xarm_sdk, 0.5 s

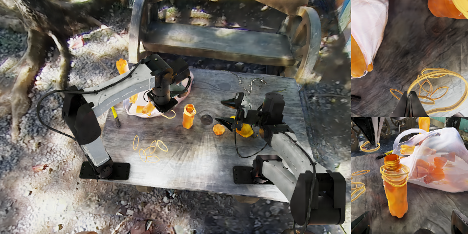R 210 -148 163, 34 91 -22, 94 -35 -2, 76. L 206 75 166, 2 0 -100, -74 -68 -1, 3. Camera -189 11 878, 46 2 -89, 3 -100 -1
right.set_servo_cartesian([210.1, -147.7, 163.3, -174.8, -77.1, 64.3])
right.set_gripper_position(656)
left.set_servo_cartesian([205.6, 74.9, 166.5, -179.2, -0.7, -47.4])
left.set_gripper_position(23)

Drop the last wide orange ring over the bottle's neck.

right.set_servo_cartesian([209.9, -147.7, 163.2, -174.9, -77.1, 64.5])
right.set_gripper_position(651)
left.set_servo_cartesian([239.0, 0.7, 192.3, -178.2, -4.2, -47.5])
left.set_gripper_position(0)
